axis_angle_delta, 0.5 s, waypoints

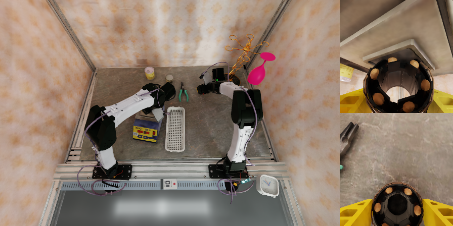R 525 -219 51, 57 32 -76, 48 -88 -1, 50. L 326 121 148, 42 37 -83, -70 72 -4, 49. Camera -115 3 852, 49 0 -87, 0 -100 0

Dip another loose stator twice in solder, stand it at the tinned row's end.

right position: -1.8 -0.5 4.8; rotation: 0.18 -0.84 0.51 0.5; gripper: 0.7
left position: 1.6 -0.3 3.7; rotation: -0.99 -0.14 -0.01 16.2; gripper: 0.6
